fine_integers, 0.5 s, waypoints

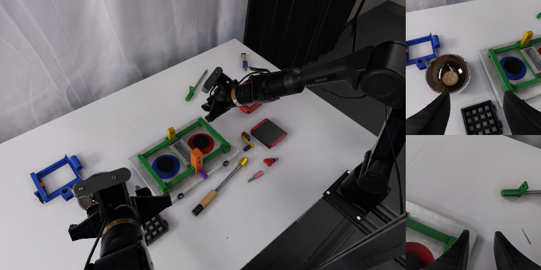R 450 -134 106, 70 21 -68, 37 -93 9, 26. L 261 224 228, 75 -19 -64, -27 -96 -2, 54. Camera 0 227 697, 49 -37 -79, -60 -80 0
45041,-13399,10578,-27573,-5796,-12241,2563,26056,22378,22835,27324,-3913,12888,5443

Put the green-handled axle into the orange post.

57580,-19783,5380,-24131,-6186,-14099,2670,26051,22389,22808,27350,-3905,12883,5339
